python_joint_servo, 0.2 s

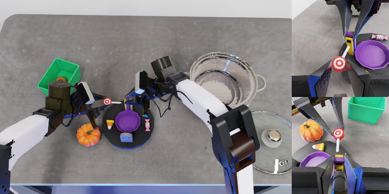R joints 27 121 92 -27 -46 -48, 393 33 97, -1 80 -61, 100 -1 -3, 19. L joints -14 95 49 5 35 41, 386 112 97, 46 -70 -55, -88 -43 -19, 29. Camera -39 -15 904, 48 -2 -88, -1 -100 1
right.servo_j([0.478, 2.107, 1.602, -0.479, -0.794, -0.838])
right.gripper.move(0.019)
left.servo_j([-0.238, 1.656, 0.863, 0.094, 0.609, 0.723])
left.gripper.move(0.029)

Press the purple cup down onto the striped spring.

right.servo_j([0.478, 2.107, 1.602, -0.479, -0.794, -0.839])
right.gripper.move(0.000)
left.servo_j([-0.258, 1.656, 0.723, 0.406, 0.569, 0.732])
left.gripper.move(0.000)
